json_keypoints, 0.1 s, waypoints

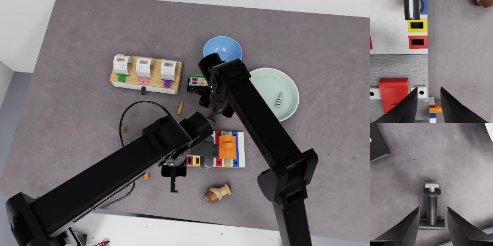R 433 -71 40, 6 -2 -100, -35 -94 0, 30. L 246 41 105, -1 -1 -100, -100 -7 1, 25. Camera 144 5 763, 31 3 -95, 9 -100 0
{"right": {"points": [426.0, -68.1, 160.1, 442.1, -47.2, 40.3, 424.5, -94.4, 40.3]}, "left": {"points": [247.1, 41.9, 225.0, 223.7, 39.0, 105.2, 268.2, 42.1, 104.8]}}

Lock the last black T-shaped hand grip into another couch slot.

{"right": {"points": [425.4, -69.2, 146.0, 442.0, -47.3, 26.6, 424.2, -94.4, 26.1]}, "left": {"points": [245.5, 42.1, 224.5, 222.1, 39.2, 104.6, 267.9, 42.6, 104.4]}}
